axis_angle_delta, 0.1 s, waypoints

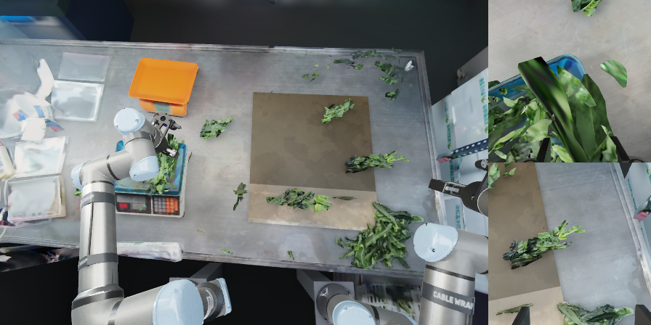R 420 -549 386, 36 -9 -93, -25 -97 0, 87. L 574 355 225, 0 0 -100, -45 -89 0, 53. Camera 298 6 1137, 25 6 -97, 1 -100 -5

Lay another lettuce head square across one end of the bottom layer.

right position: 0.0 0.0 0.0; rotation: 0.42 -0.81 -0.41 0.2; gripper: 8.8
left position: -3.3 5.8 2.8; rotation: 0.00 0.00 1.00 20.9; gripper: 5.4
